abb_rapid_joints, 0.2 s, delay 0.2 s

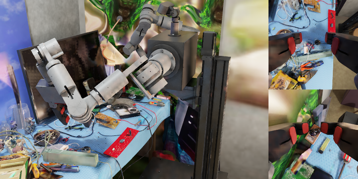R joints 18 113 53 84 -153 -65 -44, 171 -533 43, -48 -26 -84, -37 93 -8, 20. L joints -136 -50 104 -99 -88 118 45, 384 366 169, -5 -50 -87, -100 2 5, 106. Camera -420 1593 866, 35 -87 -34, -93 -37 0
T_ROB_R: MoveAbsJ [18.1,112.7,52.8,84.5,-152.6,-64.6,-44.4], vmax, fine, tool0;
T_ROB_R: g_MoveTo 20.3;
T_ROB_L: MoveAbsJ [-136.4,-50.1,103.6,-99.2,-87.6,118.3,45.1], vmax, fine, tool0;
T_ROB_L: g_MoveTo 106.0;

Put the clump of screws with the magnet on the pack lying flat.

T_ROB_R: MoveAbsJ [17.7,112.6,52.8,84.6,-152.4,-64.1,-44.3], vmax, fine, tool0;
T_ROB_R: g_MoveTo 11.2;
T_ROB_L: MoveAbsJ [-136.4,-50.3,103.5,-99.1,-87.9,118.2,45.2], vmax, fine, tool0;
